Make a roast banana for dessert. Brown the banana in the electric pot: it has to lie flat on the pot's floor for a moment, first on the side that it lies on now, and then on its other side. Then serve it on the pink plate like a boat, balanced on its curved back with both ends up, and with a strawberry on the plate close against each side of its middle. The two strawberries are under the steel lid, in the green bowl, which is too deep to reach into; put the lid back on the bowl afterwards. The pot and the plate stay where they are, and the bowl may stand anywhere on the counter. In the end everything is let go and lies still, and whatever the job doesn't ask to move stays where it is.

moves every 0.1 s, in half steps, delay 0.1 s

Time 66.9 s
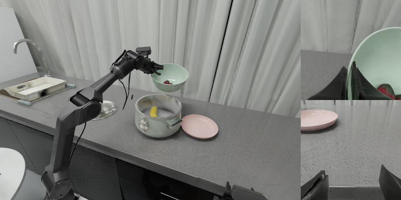C530 R570617316535526590593498464058 L509564443540544580591493459006

R505514507489500500500 L569426436528528500495
R505514507489500500500 L572432437528528500495
R503516507488500503500 L573442439528528500495
R502516506491500504500 L573448439526526500495
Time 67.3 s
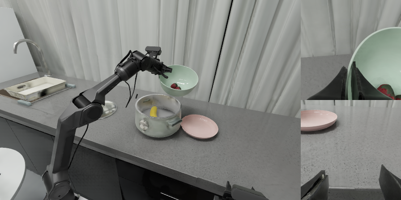C530 R570617317536526590593496464058 L521562434548542577584502446006

R501510502494500502500 L573454441527526502495
R500504500 L573464441526526505495
L573466441526526505495
L571466440527526504495
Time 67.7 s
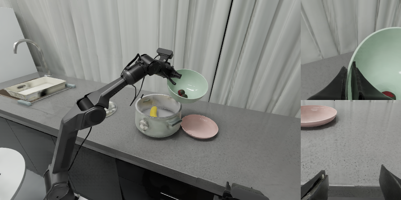C530 R571619317536529589593496464058 L532564425555541573575514435006

L569464440527526502495
L569468440529526503495
L567474441527526504495
L567476441528526506495
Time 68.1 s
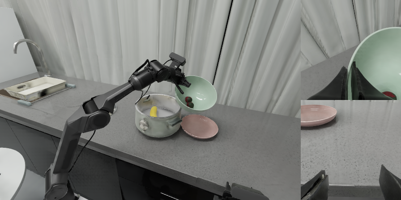C530 R571619317536529589593496464058 L544568417561540569564528428006

L564480440528526506495
L563480441530526505495
L562478439530528505495
L560480440533528506495
